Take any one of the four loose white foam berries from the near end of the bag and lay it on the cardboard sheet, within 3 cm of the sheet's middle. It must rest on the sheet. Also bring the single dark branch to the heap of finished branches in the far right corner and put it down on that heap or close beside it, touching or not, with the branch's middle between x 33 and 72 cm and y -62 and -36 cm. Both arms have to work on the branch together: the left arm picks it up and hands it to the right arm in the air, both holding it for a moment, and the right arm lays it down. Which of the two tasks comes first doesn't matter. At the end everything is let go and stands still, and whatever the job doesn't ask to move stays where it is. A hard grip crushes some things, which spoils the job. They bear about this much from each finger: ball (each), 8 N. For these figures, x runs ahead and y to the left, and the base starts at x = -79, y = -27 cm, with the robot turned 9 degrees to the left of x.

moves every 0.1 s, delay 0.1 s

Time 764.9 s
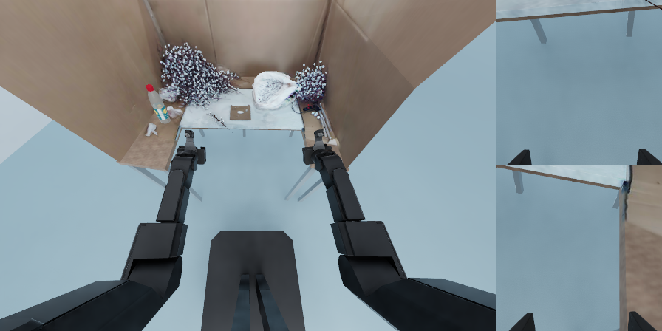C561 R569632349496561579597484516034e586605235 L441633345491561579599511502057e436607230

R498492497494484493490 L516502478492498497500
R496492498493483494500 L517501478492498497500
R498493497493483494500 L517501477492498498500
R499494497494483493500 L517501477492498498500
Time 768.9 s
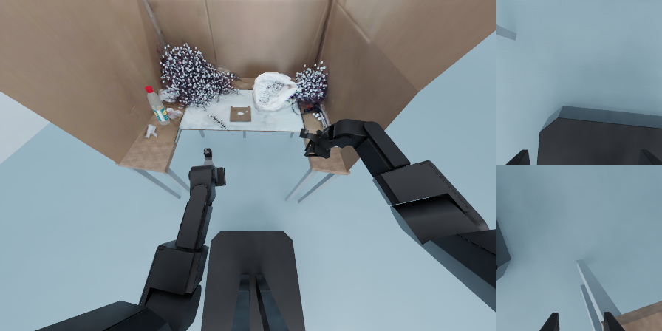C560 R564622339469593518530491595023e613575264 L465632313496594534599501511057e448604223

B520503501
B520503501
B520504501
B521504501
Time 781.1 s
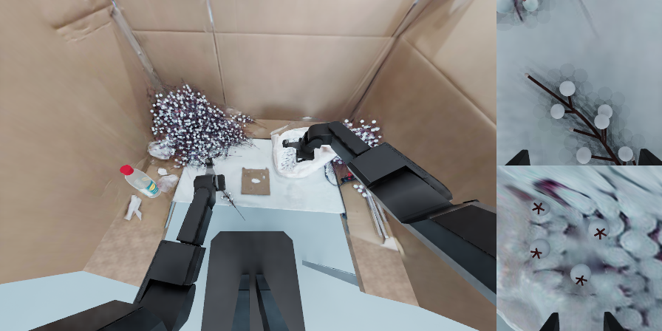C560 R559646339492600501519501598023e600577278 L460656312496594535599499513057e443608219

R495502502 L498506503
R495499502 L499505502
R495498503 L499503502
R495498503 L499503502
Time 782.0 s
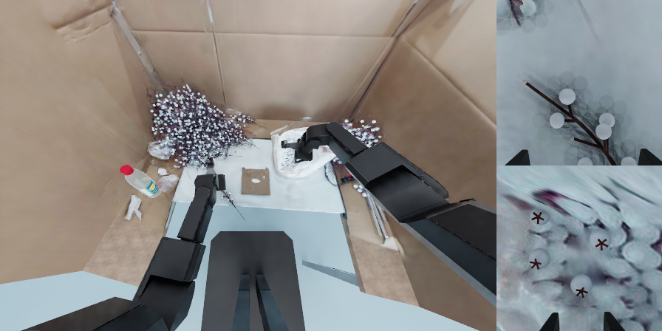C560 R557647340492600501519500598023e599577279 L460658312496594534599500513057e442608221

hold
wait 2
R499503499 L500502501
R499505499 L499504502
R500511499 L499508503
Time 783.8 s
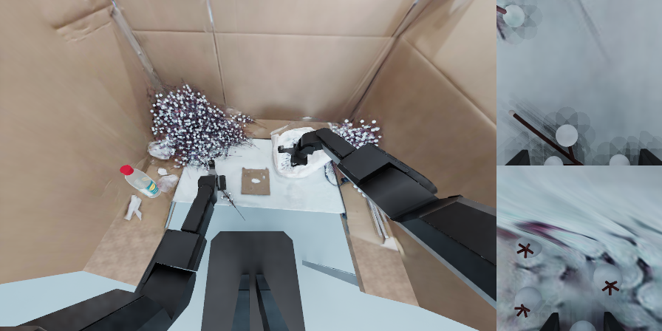C560 R556657340491600501519501598023e595577281 L459667316496594534599499513058e442608225

R502501500
R502501500
R502501500500501500489 L500500500500501500483
R502501500500501500489 L500500500500501500483
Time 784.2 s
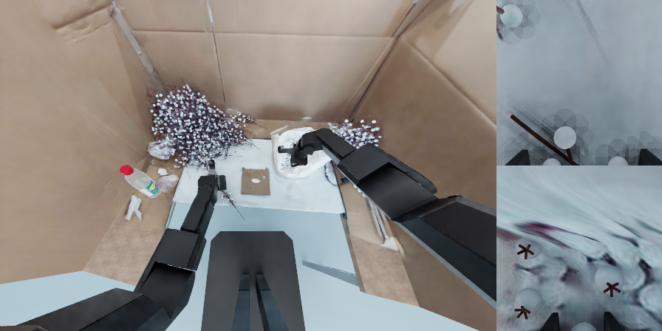C560 R556657340491600501519500598019e595577281 L459667316496594534599500513050e441608226

R501500500500501500494 L500500500500500500491
hold
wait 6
R501495500 L500499500
R501491500 L500497500
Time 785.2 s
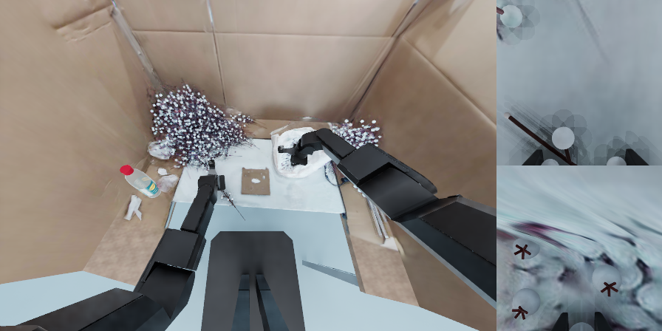C560 R556657340492600501520500598013e595578281 L459667316496594534599500513043e441608226

R501480501 L500493500
R501473499 L500490501
R502472498 L500487502
R500475497 L499484502
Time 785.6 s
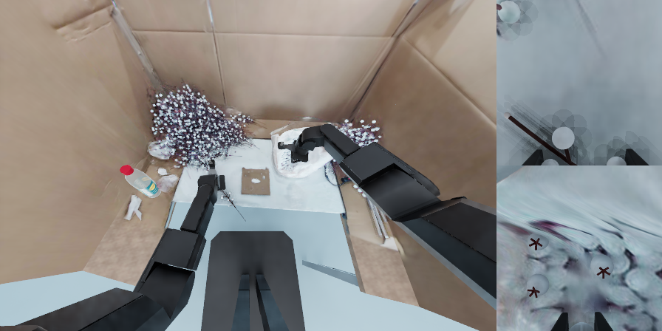C560 R555647340492600501520501598013e596578279 L459666315496595532599499513043e441608226

R486484493 L499484502
R477491490 L498484501
R469496486 L498485500
R461498485 L498485500
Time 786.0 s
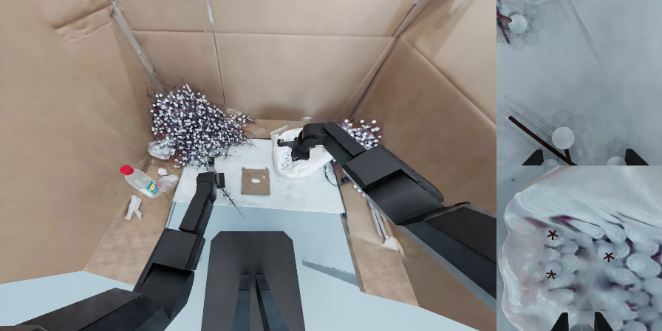C560 R551643337494600501521500598013e596580277 L459661316497594533599499513043e441608226

R456497486501497503500 L495486501
R459496486501497502500e488507500 L494487500502499501500
R463500486e490504502 L491488500502498502500
R466505486500497500500 L490489500502498502500
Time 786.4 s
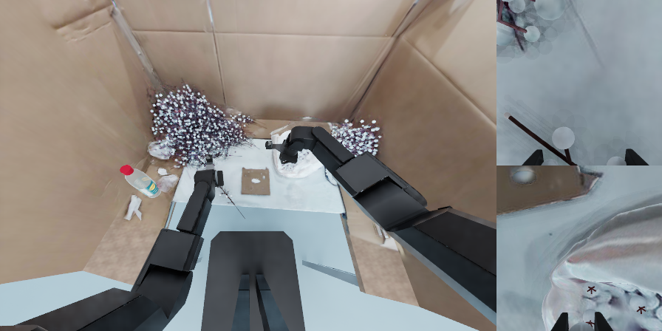C560 R537642333492600502521500598013e591584276 L458657317495594534599500514043e440608226

R464510486 L489489499502498502500
R464515484 L487489499502497502500
R467520482 L487489499503497501500
R469521484e483505502 L488490498502497501500
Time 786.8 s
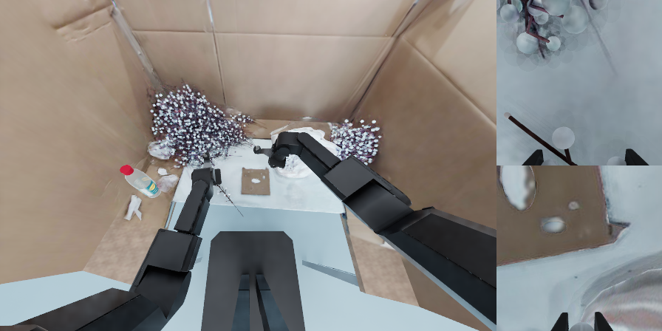C560 R524646329491600503521499598013e585587276 L455654318493593536599501516043e439608226

R470522484e482504504 L487490497502497502500
R473522485499498498500 L488490497502498502500
R472520487 L488491496501498501500
R473520485 L487492495501497501500
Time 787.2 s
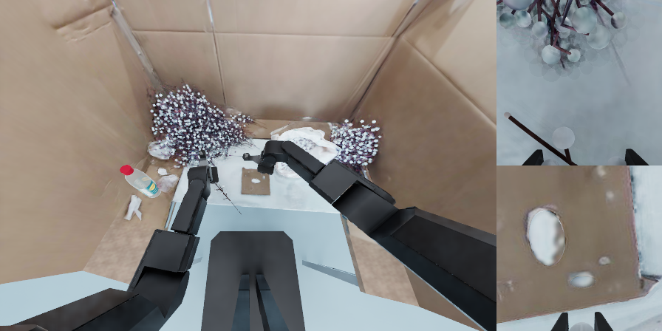C560 R513653326491599503521499598013e578589277 L452651319491592537598502518043e438607225

R484517486 L490494495
R492517490 L492494495501498502500
R496517494 L491494495
R495517493 L492494495
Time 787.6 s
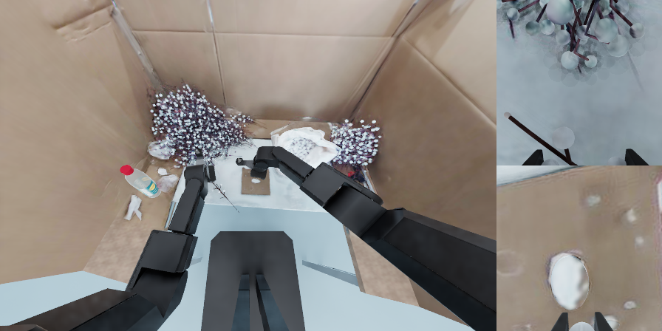C560 R509659323491600503521499598013e573591276 L449649319489592538598504520043e437607225

R495514494 L492495495501498501500
R498513495 L492495495
R500512496 L494496495
R500511496 L494496495
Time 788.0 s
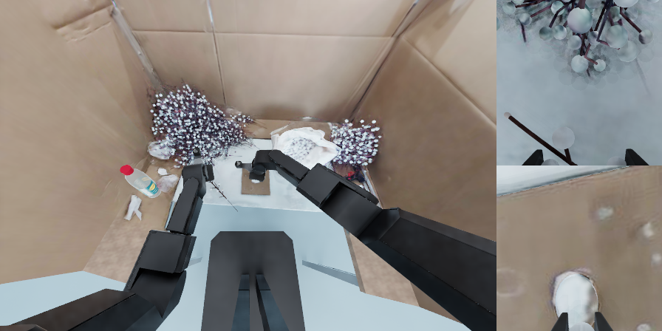C560 R508663322491600502521500598013e571591277 L447647319488591539598504522043e436607225

R499508497 L494497494501498501500
R498507497 L494496495
R499508498 L495496494
R499506498 L496497495
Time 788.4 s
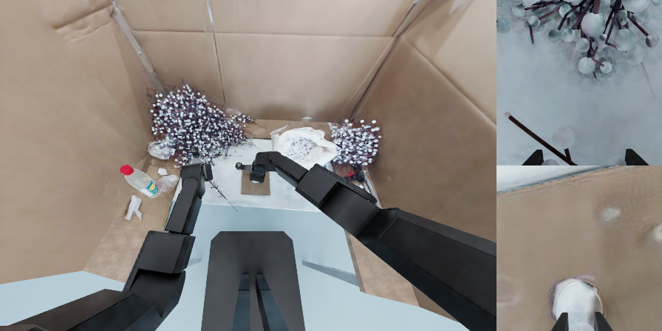C560 R508666322490600502521500598013e570591277 L446647319487591539597504523043e436607225

R499504497 L496498495
R498502498 L496499494
R498501498 L496499494
R498501498 L496499494
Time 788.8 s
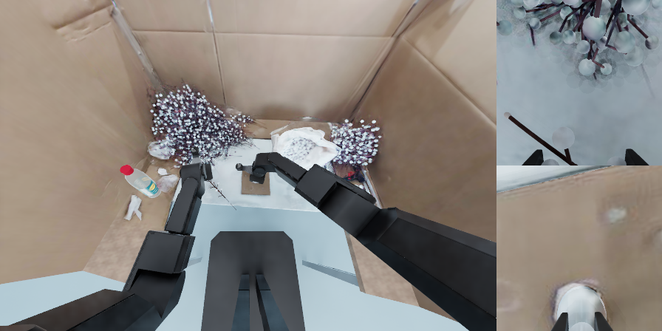C560 R508667322491600501521501598013e570591277 L446646319487591539597504523043e436607225

R498501498 L497500496
R498501499 L498499498
hold
hold
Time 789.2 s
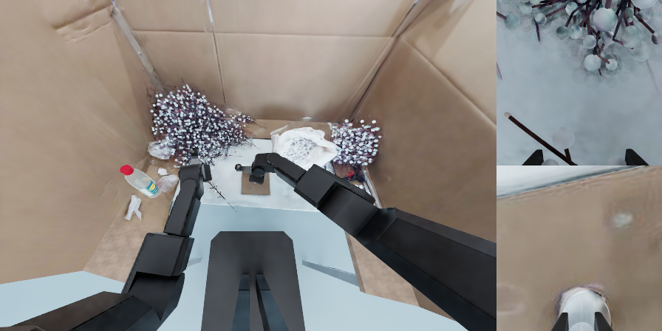C560 R507667321491600501520501598013e569591277 L445646318486591539597505523043e435607224

hold
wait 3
R501500500500500500513
R501500500500500500513
R500499501500500500508
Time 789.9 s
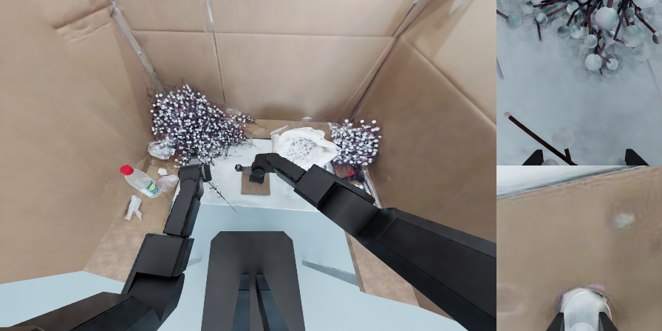C560 R507667321491600501520501598024e569591277 L445646318486591539597505523043e435607224

hold
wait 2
R500494500
R500489500
R497479498501501502500
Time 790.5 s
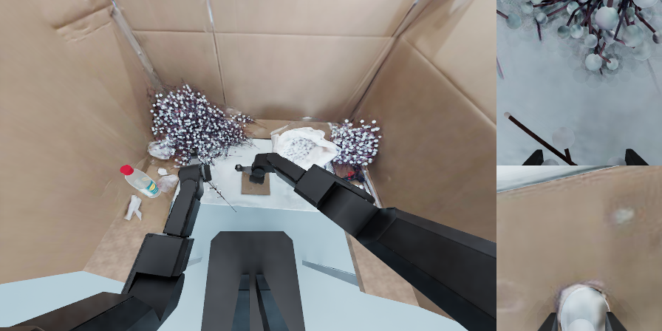C560 R507666321493600501519501598025e570591276 L445646318486591539597505523043e435607224

R495473495502502504500
R492475487504504508500
R492483476504506509500
R488487466504508511500
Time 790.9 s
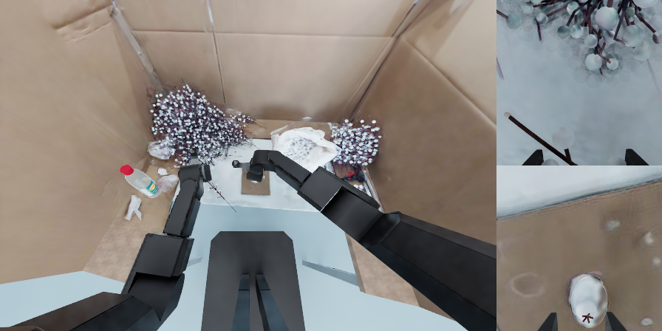C560 R503656318486599506524497597025e573594271 L445646318486591539597505523043e435607224

R485486465505508512500
R486485467506508511500
R487485468506509511500
R487485468506509512500
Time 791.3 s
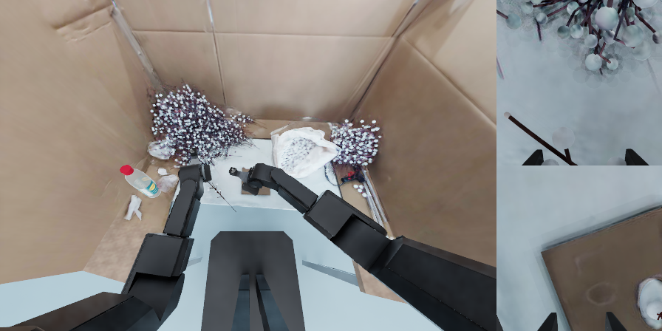C560 R497652305473595516537495593025e576601255 L445646318486591539597505523043e435607223

R487486466505508512500
R488486467505508511500
R488485468505509511500
R487485466505509511500
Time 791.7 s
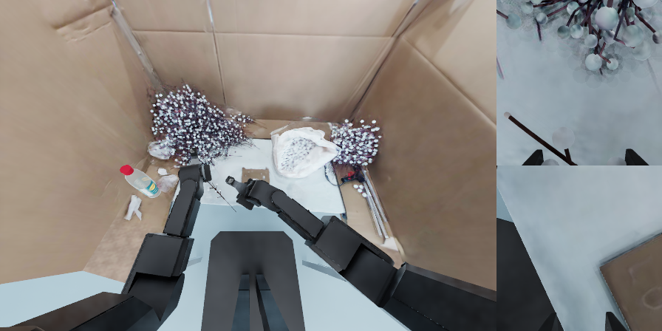C560 R491647293461588527549494587025e576606239 L445646318486591539597505523043e435607223

R486486466505508511500
R491491476502505508500
R487492483502505508500
R482490491505507510500
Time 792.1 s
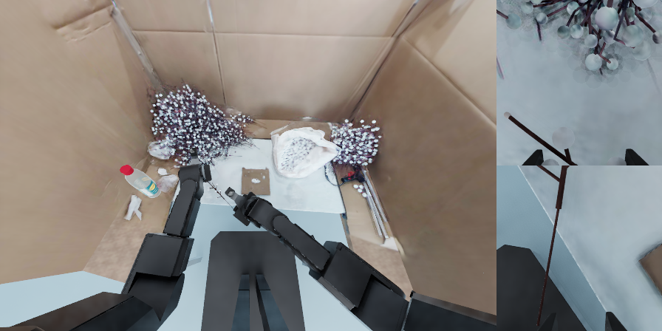C560 R488644286456582537558495581025e576607226 L445646318486591539597505523043e435607223

R484492488502505508500
R487498491500503506500
R490499504502504505500
R490500506502504504500
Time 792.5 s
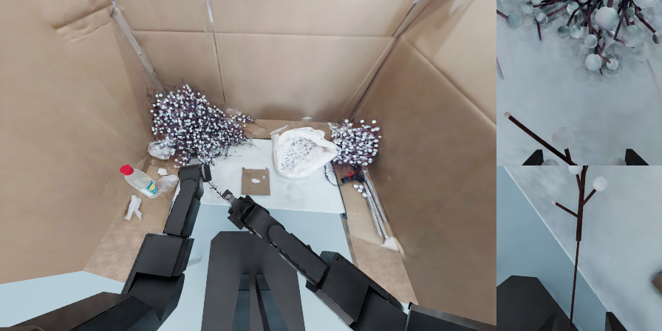C560 R482642285450575544564498577025e572608222 L445646318486591539597505523043e435607223

R491503504501504504500
R494503503501503503500
R498504500
R498503501499502501500
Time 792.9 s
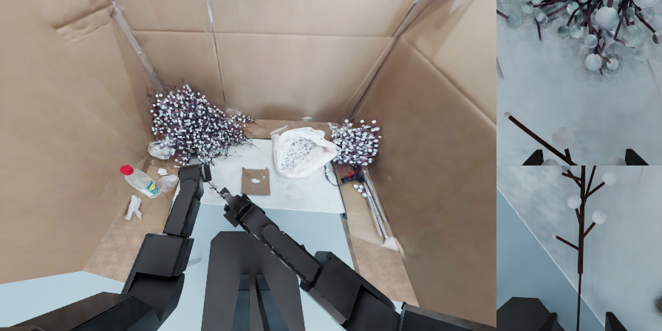C560 R479642286448571547566499575025e569608221 L445646318486591539597505523043e435607223

R498503503500503502500
R496503504500503503500
R498503503500503502500
R501503502
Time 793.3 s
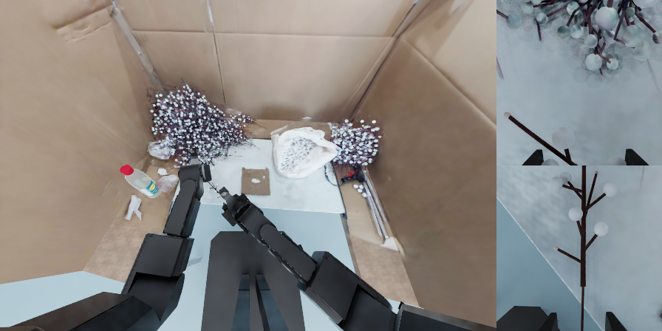C560 R477642288447569549567500574025e568609221 L445646318486591539597505523043e435607223

R502502500
R503502500
R502502500
R502502500
R501502498
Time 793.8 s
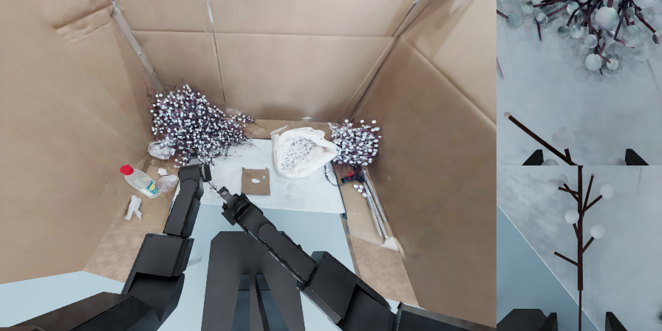C560 R477642288447569549568500573025e567609221 L445646318486591539597505523043e435607223

R501502498
hold
hold
hold
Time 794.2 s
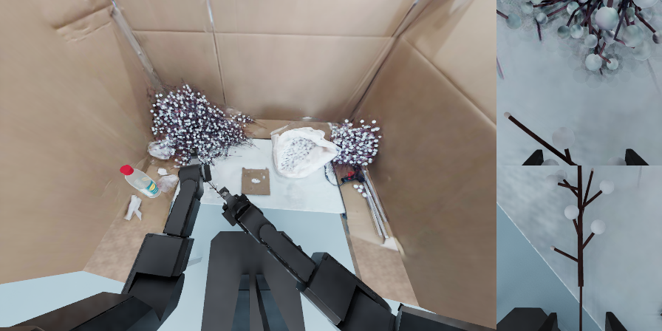C560 R477643288447569549568500573025e567609221 L445646318486591539597505523043e435607223

hold
R498502502
R496504504
R493508507
R491509510
R493507512
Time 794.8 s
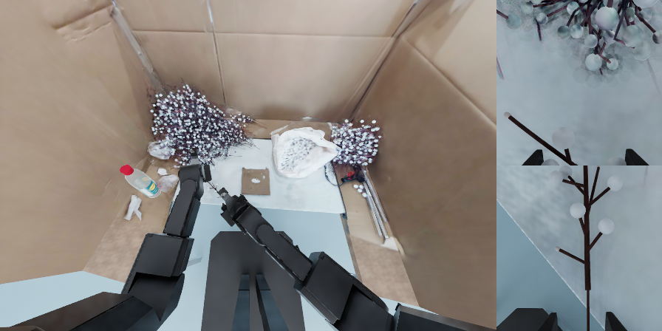C560 R475646288447570548568501573025e565609221 L445646318486591539597505523043e435607223

R495505511
R496505508
R495505507
R495504508
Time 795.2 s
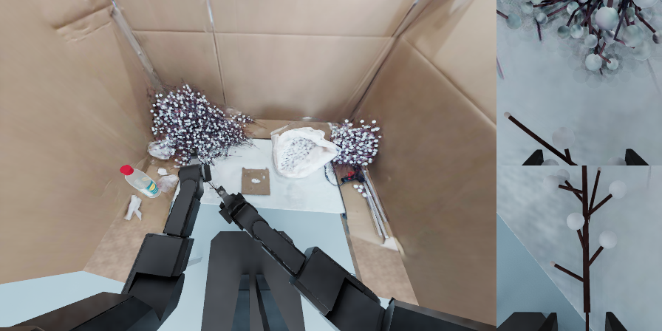C560 R473649290447570549569501573025e563609224 L445646318486591539597505523043e435607223

R497502507e500500513
R498502507e501500513
R496502505
R497503502
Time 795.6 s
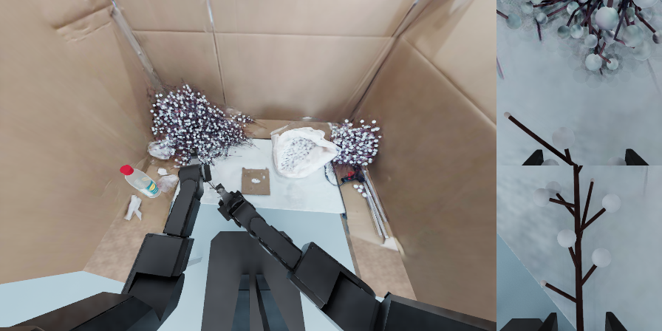C560 R472649293448569550570501572025e562609226 L445646318486591539597505523043e435607223

R499502501
R498499501
R498498501
R498498501501499500495
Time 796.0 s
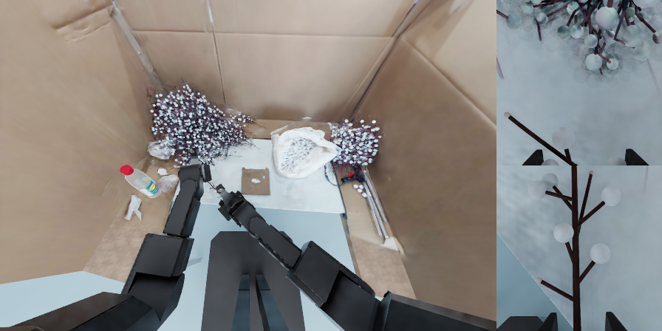C560 R472650293448570549569501572025e562609227 L445646318486591539597505523043e435607223

R499499501501499500495
R500500500500500500494
R501500500500500500494
R500500500500500500494
